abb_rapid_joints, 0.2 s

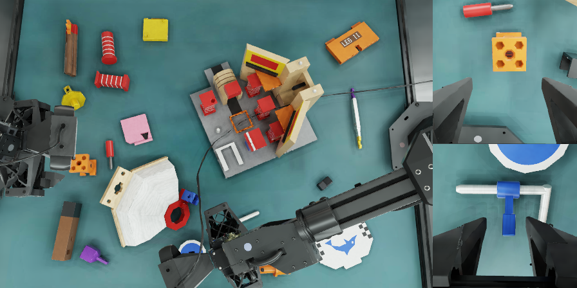R joints 24 31 -6 0 63 -1, -197 -35 34, -1 0 -100, 92 40 -1, 34. L joints -17 -37 57 7 56 -22, -42 276 116, 0 -25 -97, -100 -3 0, 59. Camera -158 14 784, 21 -3 -98, 0 -100 3
T_ROB_R: MoveAbsJ [24.3,30.9,-6.2,-0.4,63.2,-0.6], vmax, fine, tool0;
T_ROB_R: g_MoveTo 34.3;
T_ROB_L: MoveAbsJ [-16.5,-37.4,57.4,7.1,55.7,-22.3], vmax, fine, tool0;
T_ROB_L: g_MoveTo 58.8;

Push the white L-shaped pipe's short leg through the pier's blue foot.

T_ROB_R: MoveAbsJ [24.2,30.8,-6.6,-0.4,63.8,-0.7], vmax, fine, tool0;
T_ROB_R: g_MoveTo 0.0;
T_ROB_L: g_MoveTo 57.5;
